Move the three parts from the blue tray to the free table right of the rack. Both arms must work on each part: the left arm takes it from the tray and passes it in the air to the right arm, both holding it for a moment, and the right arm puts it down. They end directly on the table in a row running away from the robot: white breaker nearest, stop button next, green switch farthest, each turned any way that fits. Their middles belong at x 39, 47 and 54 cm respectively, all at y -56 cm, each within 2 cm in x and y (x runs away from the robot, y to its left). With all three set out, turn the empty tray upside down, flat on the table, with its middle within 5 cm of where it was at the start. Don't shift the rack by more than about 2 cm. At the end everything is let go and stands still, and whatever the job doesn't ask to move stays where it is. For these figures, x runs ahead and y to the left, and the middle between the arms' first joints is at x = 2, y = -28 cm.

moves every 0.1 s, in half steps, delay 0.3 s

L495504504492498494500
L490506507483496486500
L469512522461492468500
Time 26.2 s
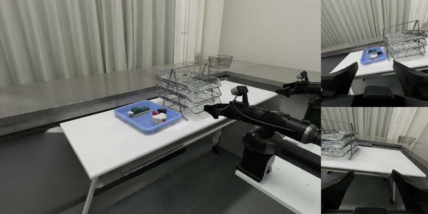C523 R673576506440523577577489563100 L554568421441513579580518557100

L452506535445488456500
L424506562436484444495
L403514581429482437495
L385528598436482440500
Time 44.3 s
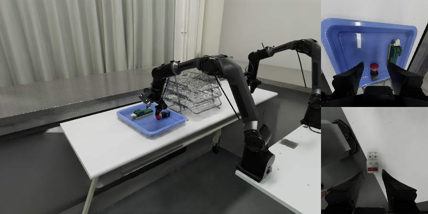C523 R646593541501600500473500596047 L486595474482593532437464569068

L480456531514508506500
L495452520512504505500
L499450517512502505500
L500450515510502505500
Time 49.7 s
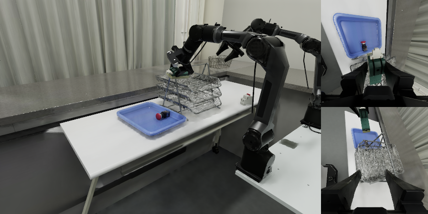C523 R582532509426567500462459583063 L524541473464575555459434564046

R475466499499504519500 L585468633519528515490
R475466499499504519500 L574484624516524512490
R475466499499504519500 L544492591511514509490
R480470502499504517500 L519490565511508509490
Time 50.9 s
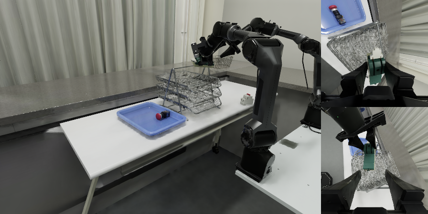C523 R578527510420560501468457584063 L552536501475567570481426564046

L493494504
L494496502
hold
hold
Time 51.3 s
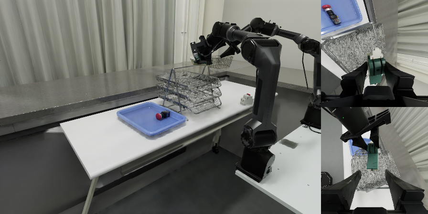C523 R578528510420560501468457584063 L551534503473564572483423562046

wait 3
R494506500506504505500
R489514497513508509500
R466532498521512515500
R451544502528514519500
R440542509523510516500
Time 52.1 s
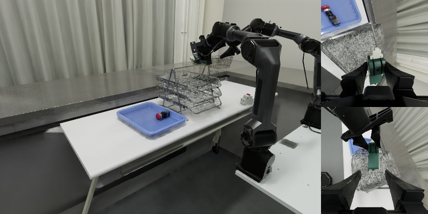C523 R577529509419559503470455584063 L551534503473564572484423562046

R440534516514508511500
R453520516507504504500
R467514516
R483500511
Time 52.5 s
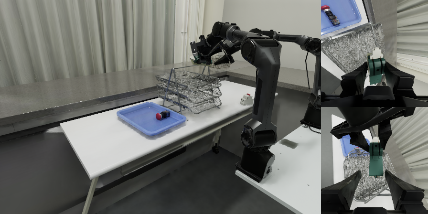C523 R569537507415552512477444580063 L551534503473564572484423562046

R491492511505502503500
R495488510505502503462
R497488509505502503462
R496490507505502503476
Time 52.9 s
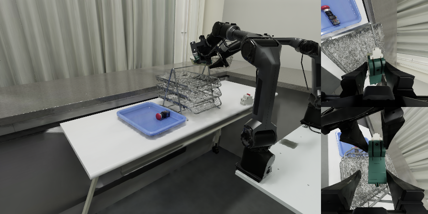C523 R565541509416553512477444580063 L551534503473564572484423562046

R497494503502500501484
R498496501502500501484
R498496501502500501484
hold
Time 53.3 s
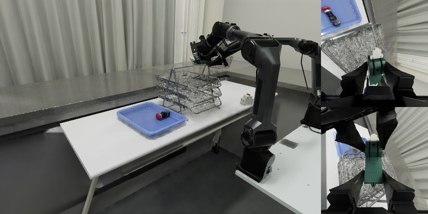C523 R565539510415551514478443579042 L551534503473564572484423562046

hold
hold
hold
L499500498500500500525
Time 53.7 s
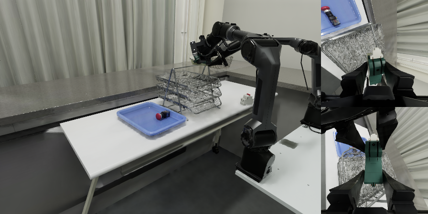C523 R565539510415551514478442579042 L551534503473564572484423562046

L500500500500500500525
L500502500500500500519
R503492503 L501508496
R504490505 L501510496
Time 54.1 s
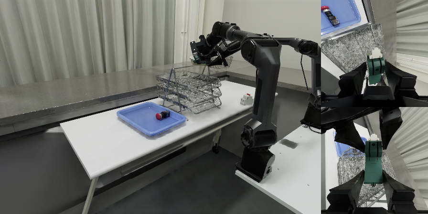C523 R564540510416552514478443579042 L551533504473562573484422560067

R503490503 L501508496
R503490503 L501508496
R502490501 L502502487
R502492501 L505496480
R503492503 L502486456493498498500
R503492503 L495480435493494498500
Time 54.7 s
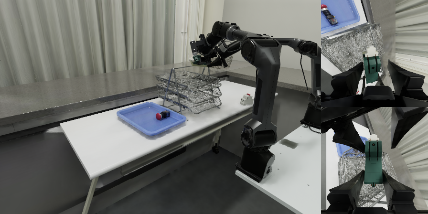C523 R564541509416552514477442578042 L551533504473562574484422560070

R515484523501506502490 L462510420485488492500
R527476542501508502490 L430542417480482487500
R557462581501514502490 L402588421470478477482
R580452608502518501490 L393616425466478470482
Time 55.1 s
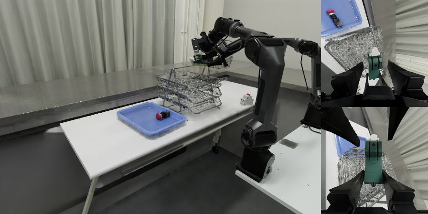C523 R564539510415551514478442578042 L550528495471564572481423561070

R603456624502522499490 L391634436466480464490
R613462627503522495490 L394648450465482458500
R620486623499522490490 L401664467467488453500
R623506620494520487490 L408668477472490448500
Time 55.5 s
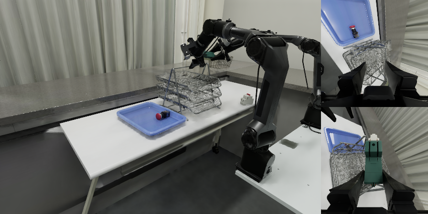C523 R576531526416548524488439578042 L531540481471576558463435566053

R623536614489518484490 L417666493480494447500
R623560612482516482490 L424662504487498448500
R613594600475512478490 L443650513492502450500
R604618592468508478490 L461634518497504455500
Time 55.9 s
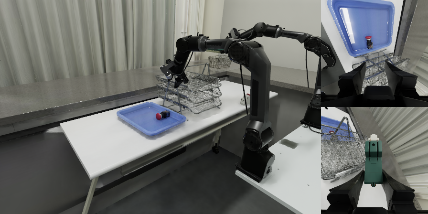C523 R597526548422550537497438578042 L512567476486589543444456570053

R588650580458502479490 L487590514500506465500
R579672570452498479490 L505554511502506472500
R567686551447494482490 L521518508502506479500
R561690536444492487490 L528498504501504483500
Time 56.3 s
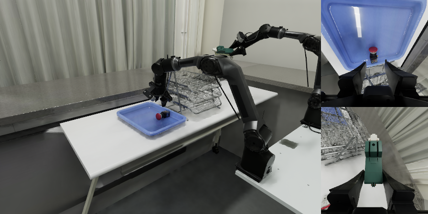C523 R617538566431560539499445583042 L499591478502592540435471570053

R551692516439490493490 L532492501502504485500
R546692499436488496490 L532492501502504485500
R536684479437484500490 L532492501502504485500
R527674465438484504490 L532492501500504485500
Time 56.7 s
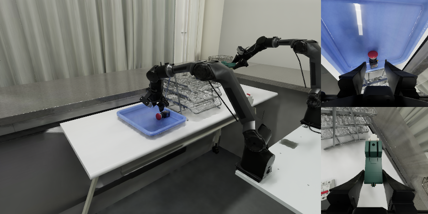C523 R629565578437573526497464593042 L498594479505591541435472571053

R514630454448484507490 L527494500500504487500
R504592449455486509490 L518494499500502492500
R494546445465486510490 L510496499
R490516447472486510490 L506496498
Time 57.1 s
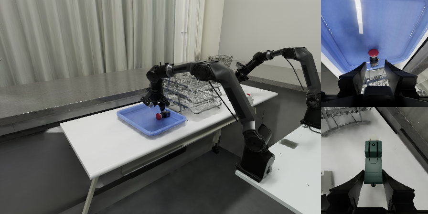C523 R636594582440579509496485599042 L501594479509591541435474571053

R489504447474486510490 L502496499
R490502447474486510490
R490502447474486510490
R491502448476486509490
